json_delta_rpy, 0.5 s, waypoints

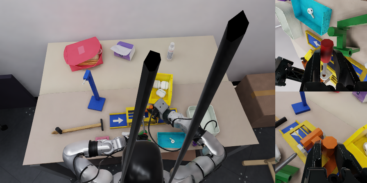R 351 -65 130, 59 63 -51, 73 -68 1, 18. L 211 -32 96, 29 -67 -68, -3 71 -71, 18. Camera -49 21 1004, 49 -3 -87, -5 -100 1

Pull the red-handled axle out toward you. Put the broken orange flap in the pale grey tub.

{"right": {"position": {"x": -7.2, "y": -45.4, "z": 32.1}, "rotation": {"roll": 0.6, "pitch": 1.1, "yaw": -3.0}, "grip": 0.07}, "left": {"position": {"x": -0.1, "y": -0.2, "z": 0.2}, "rotation": {"roll": 0.1, "pitch": -0.1, "yaw": 0.0}, "grip": 0.07}}
